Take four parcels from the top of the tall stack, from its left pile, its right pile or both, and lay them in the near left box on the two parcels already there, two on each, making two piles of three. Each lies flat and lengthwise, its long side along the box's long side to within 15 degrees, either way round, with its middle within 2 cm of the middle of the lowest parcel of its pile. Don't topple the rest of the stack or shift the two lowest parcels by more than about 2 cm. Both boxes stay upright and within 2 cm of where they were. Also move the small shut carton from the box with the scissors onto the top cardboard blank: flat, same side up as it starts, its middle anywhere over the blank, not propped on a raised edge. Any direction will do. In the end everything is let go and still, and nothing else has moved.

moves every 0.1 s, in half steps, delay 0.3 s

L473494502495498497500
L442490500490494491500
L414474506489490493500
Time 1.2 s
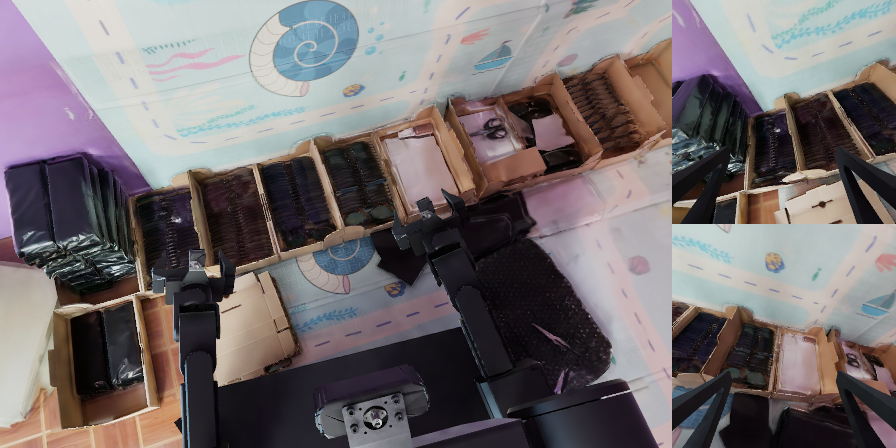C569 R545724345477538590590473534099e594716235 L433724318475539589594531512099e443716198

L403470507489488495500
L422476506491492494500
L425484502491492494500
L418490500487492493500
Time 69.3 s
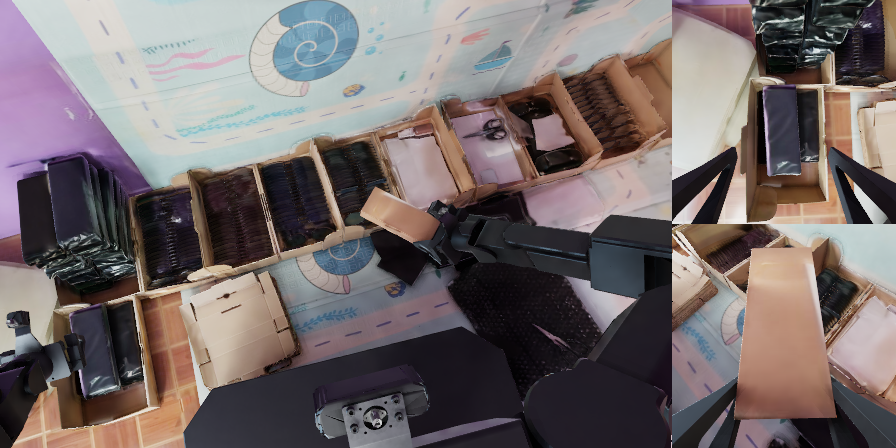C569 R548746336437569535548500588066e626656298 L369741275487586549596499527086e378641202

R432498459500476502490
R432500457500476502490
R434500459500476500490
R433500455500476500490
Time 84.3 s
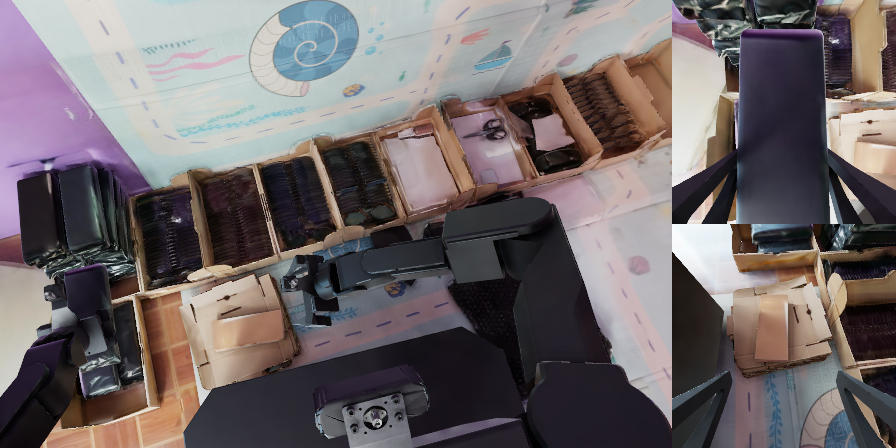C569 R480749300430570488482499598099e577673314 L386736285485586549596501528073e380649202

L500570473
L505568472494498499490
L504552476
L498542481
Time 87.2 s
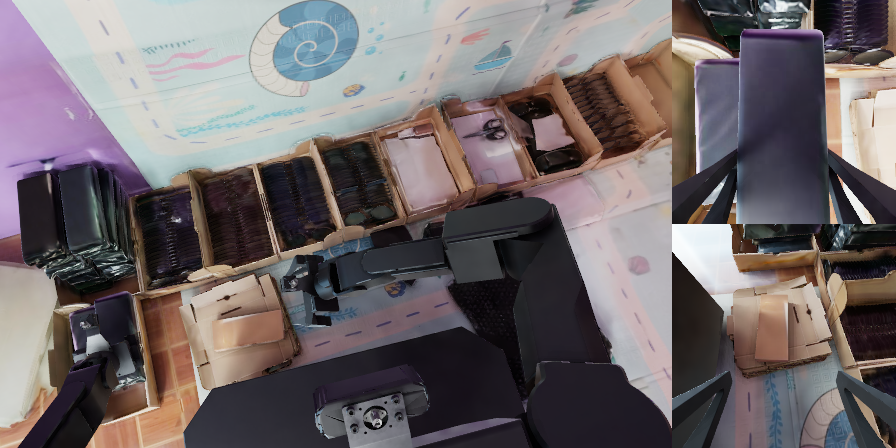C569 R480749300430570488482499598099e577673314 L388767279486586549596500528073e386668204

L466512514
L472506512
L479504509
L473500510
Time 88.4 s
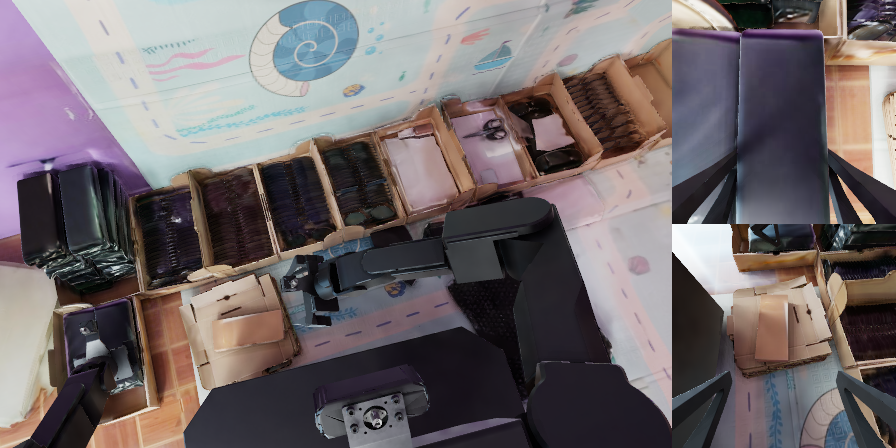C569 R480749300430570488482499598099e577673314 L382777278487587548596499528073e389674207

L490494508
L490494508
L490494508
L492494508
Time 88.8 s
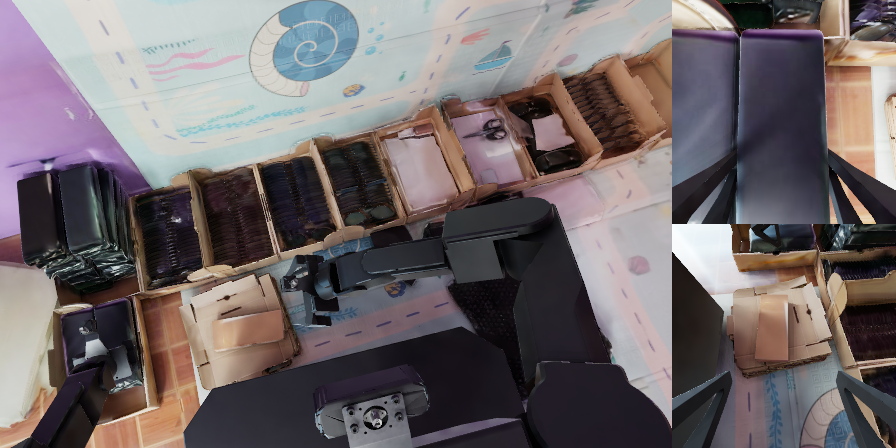C569 R480749300430570488482499598099e577673314 L381778278487587548596499528073e389675208

L495496505
L497496505
hold
L499498504
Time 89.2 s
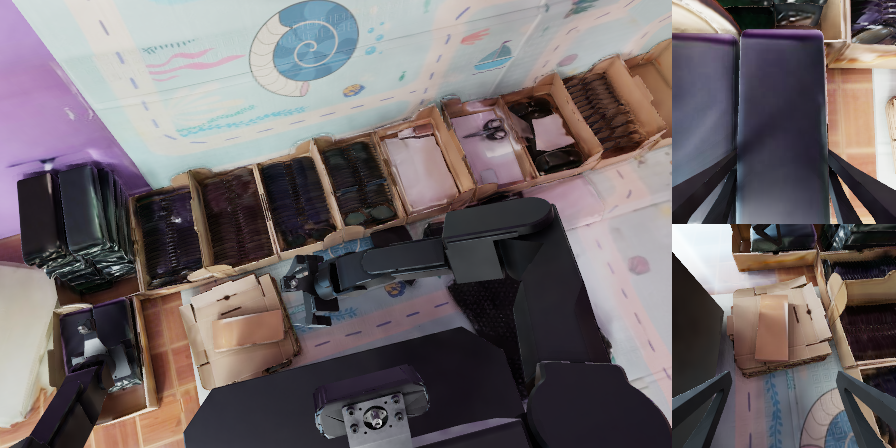C569 R480749300430570488482499598099e577673314 L381777279487587548596499528073e389675208

hold
hold
L506498501500500500514
L514498503500500500510
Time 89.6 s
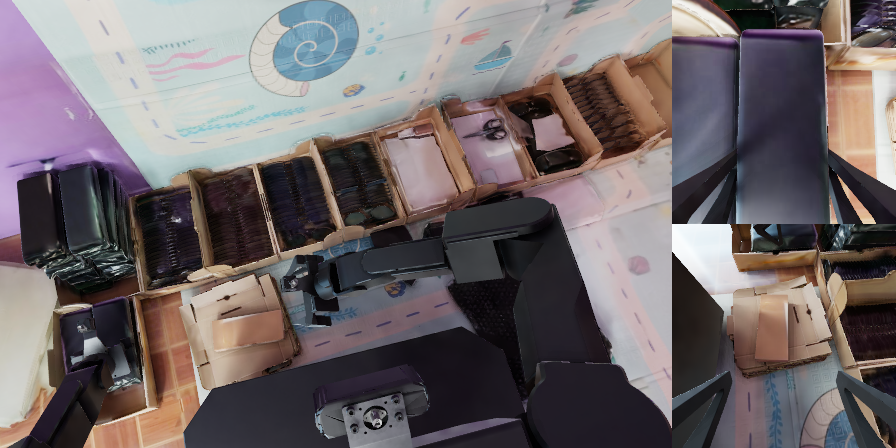C569 R480749300430570488482499598099e577673314 L380777279487587548596499528073e389675208

L513498505500500500509
L514498503
L512498503
L512498503
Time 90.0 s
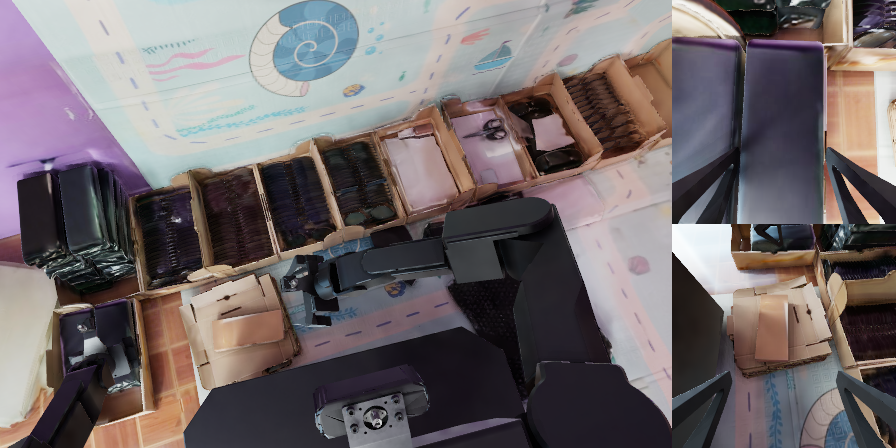C569 R480749300430570488482499598099e577673314 L380777279485587548596500529081e389675208

L514468503
L514438503
L514406501503504497500
L509394498
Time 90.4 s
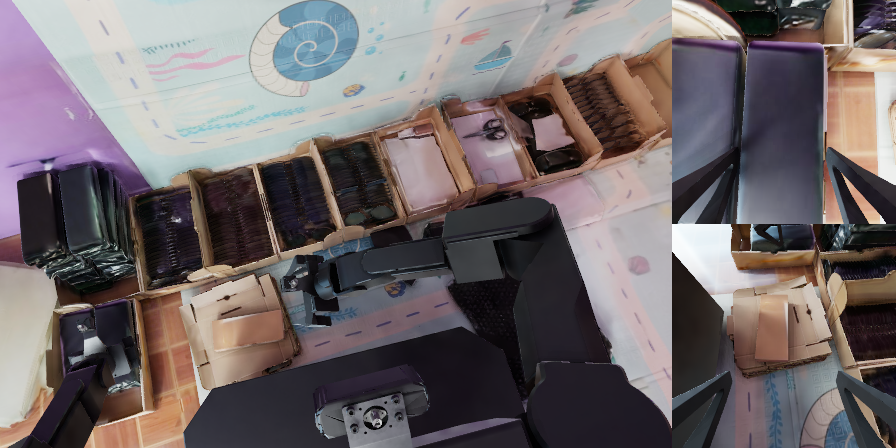C569 R480749300430570488482499598099e577673314 L380777279485586548596501529081e389675208

L515392498
L522392501503504497500
L523404499503504497505
L521416497501504496505
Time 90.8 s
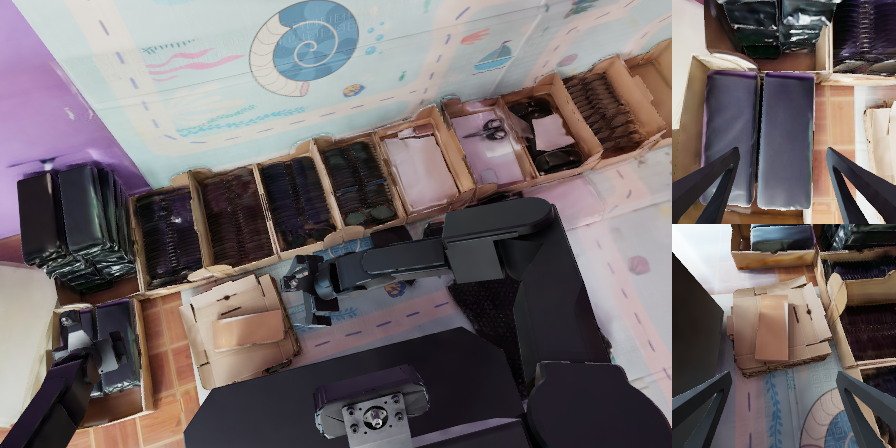C569 R480749300430570488482499598099e577673314 L379759280484586548596501530081e384662204

L518456494e494470482
L517484496e501494488
L514506493
L520508495
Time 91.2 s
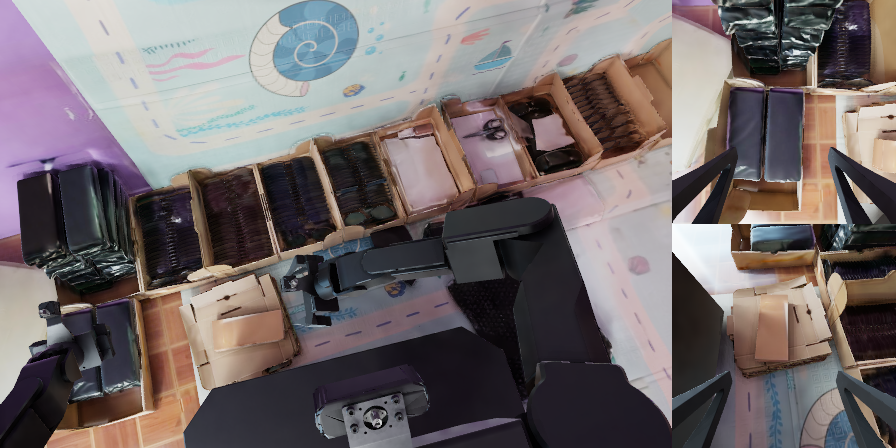C569 R480749300430570488482499598099e577673314 L380741280484586549596501529085e380650200

L518508494
L516508494
L511506497
L507504498
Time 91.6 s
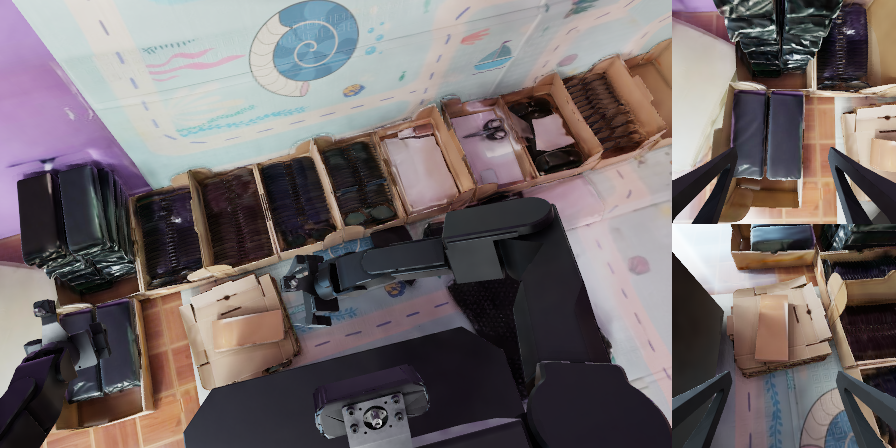C569 R480749300430570488482499598099e577673314 L380740280484586549596501529085e380648199

L504500499
hold
hold
hold
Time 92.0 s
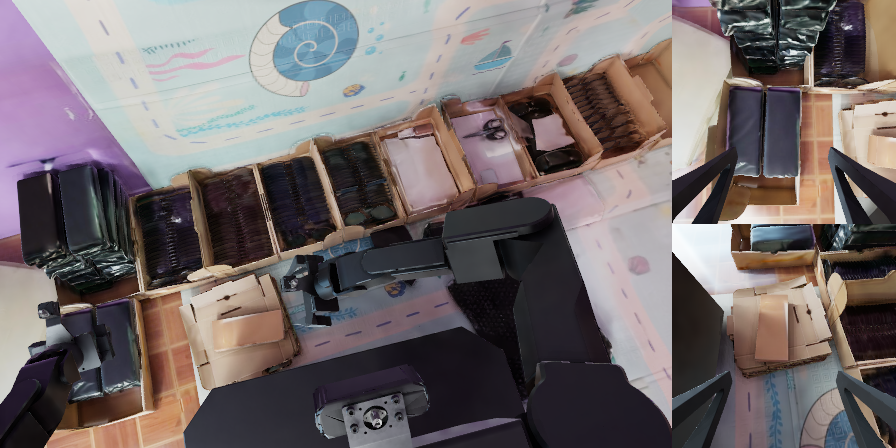C569 R480749300430570488482499598099e577673314 L381741279486586549596500528085e380649199

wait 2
L486492523
L473482545
L455472567
L441464572503494505500
L444472558503494505500
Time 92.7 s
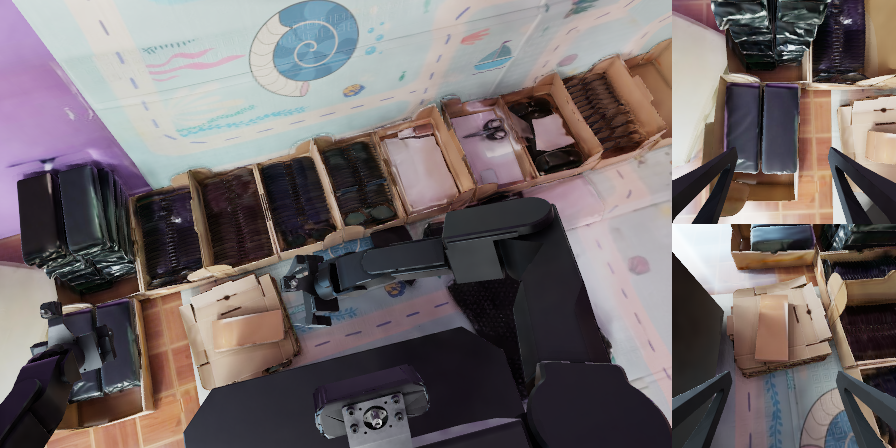C569 R480749300430570488482499598099e577673314 L382741280488588547596499527085e380649199

L450474560503496503500
L448476559
L449474557503494503500
L449476555503494503500
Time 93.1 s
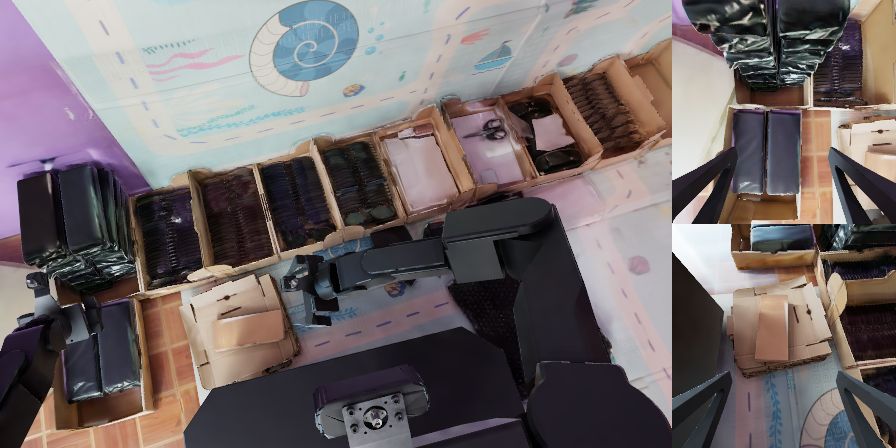C569 R480749300430570488482499598099e577673314 L376736292487587547596499527085e381653204

L448480553
L451476556501494502500
L449476555501492502500
L449478555
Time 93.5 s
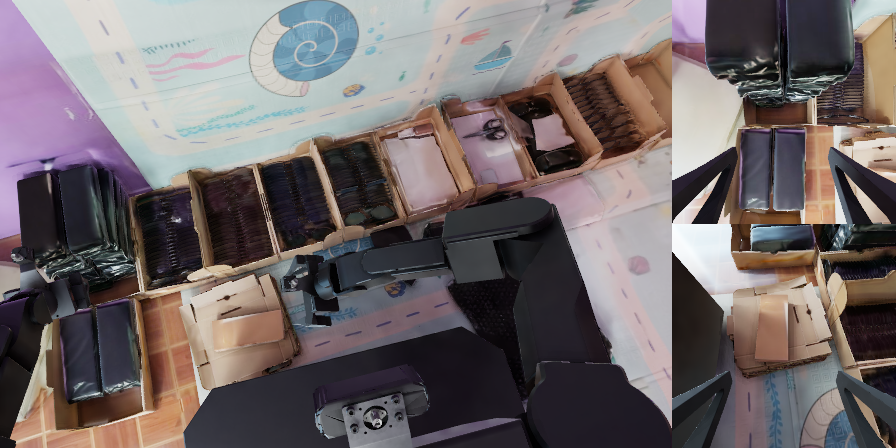C569 R480749300430570488482499598099e577673314 L369731303487587548596499528085e381656210

L454480553
L455480549
L455484540e509510546
L457484539498494500500e509510546
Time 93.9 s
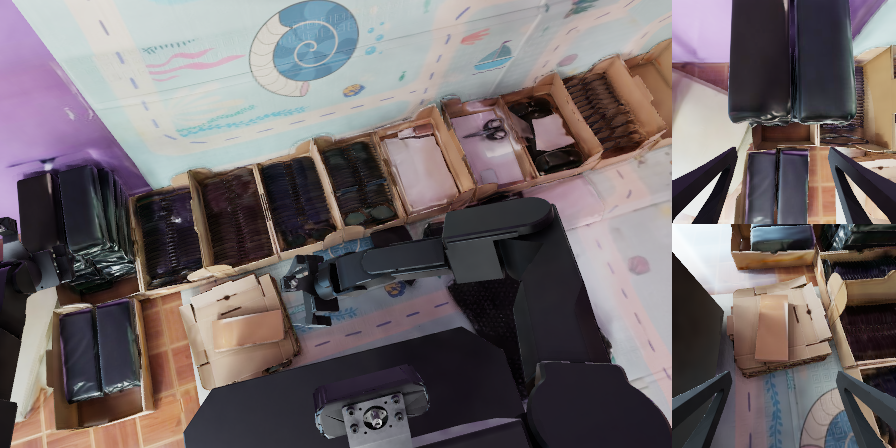C569 R480749300430570488482499598099e577673314 L363727313486586549596499529085e382658217

L467488533500494498500
L464482528501494502505
L468484521501494502505
L475490517
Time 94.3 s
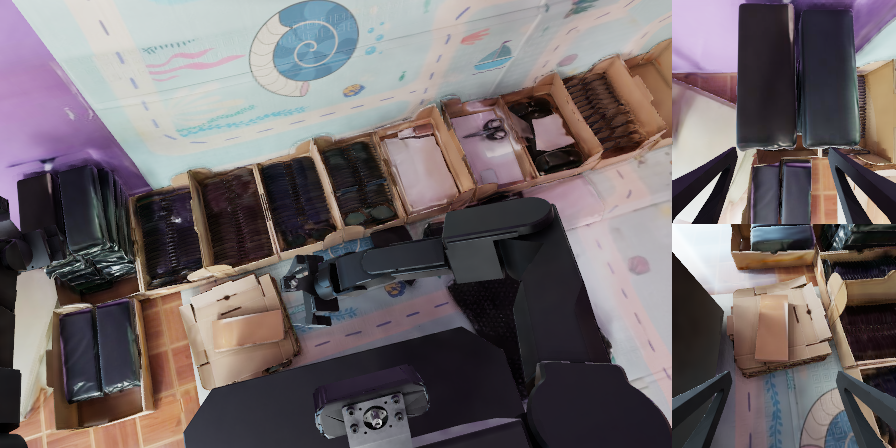C569 R480749300430570488482499598099e577673314 L358724322486587548596500529085e384660227

L480492514
L480492514
L480490514
L483492512
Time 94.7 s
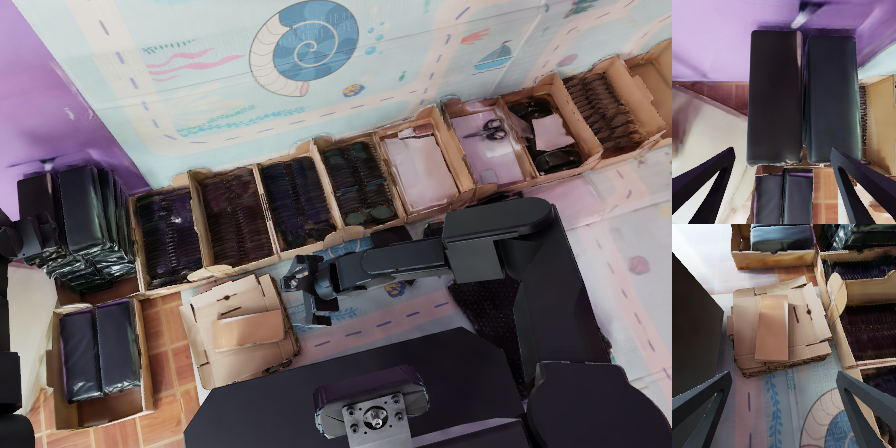C569 R480749300430570488482499598099e577673314 L354721327485586549595499530090e385660231

L485496511
L486498505
L489498501
L490498498
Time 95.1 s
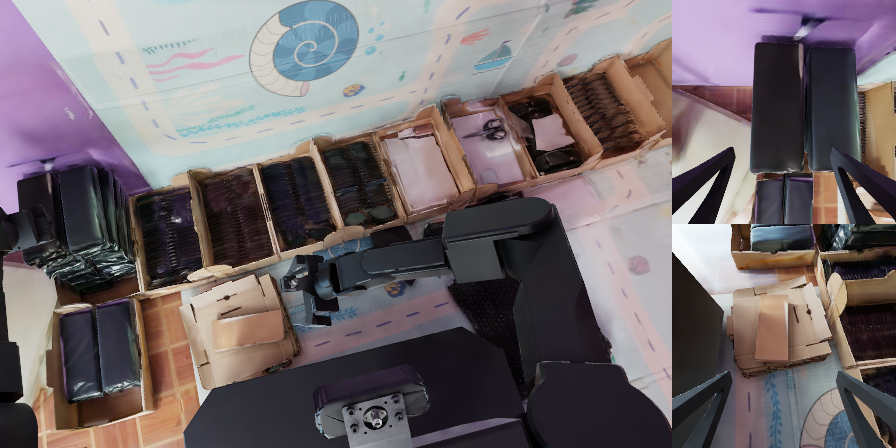C569 R480749300430570488482499598099e577673314 L353720329485586549595499531090e385659234

L490498500
L490498498
L490498500
L494498501
L496498501
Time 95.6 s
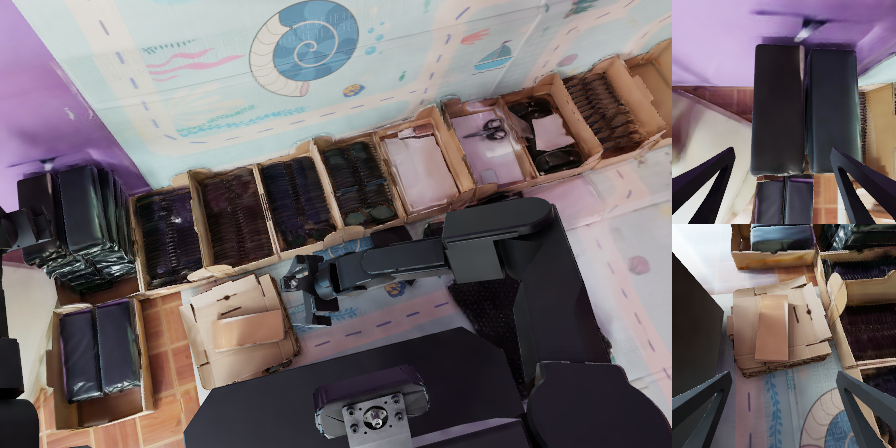C569 R480749300430570488482499598099e577673314 L352720330485586549595499531090e386659235

hold
hold
L497514503
L497528503
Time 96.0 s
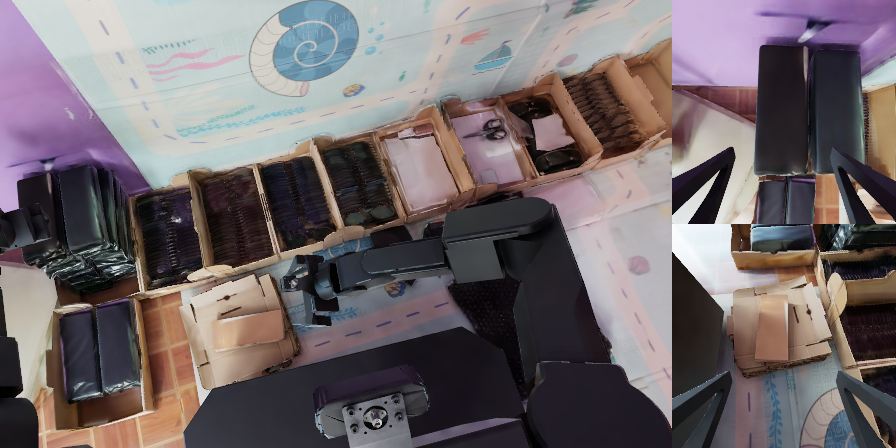C569 R480749300430570488482499598099e577673314 L351720330484586549595500532090e386659236

L496534501499502498500
L496522499
L490514498498498500494
L492512500500500500494
L498518501
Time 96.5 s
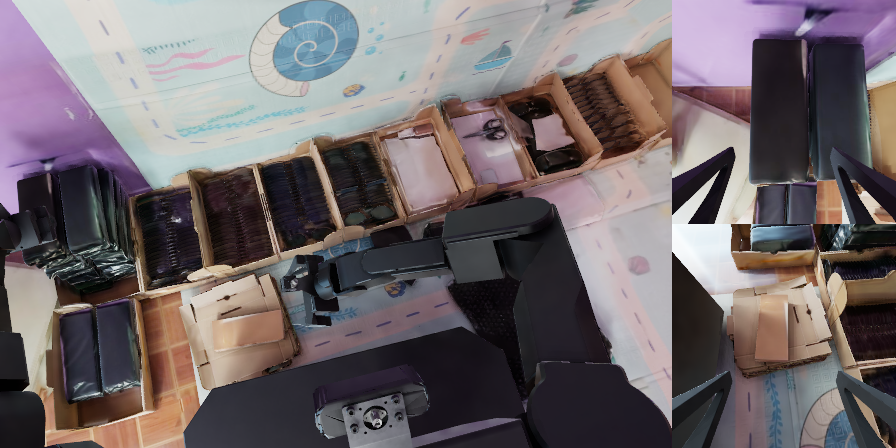C569 R480749300430570488482499598099e577673314 L351724330486586548595499530090e387660238

L498518501
L498516501
L496514501
L496510501
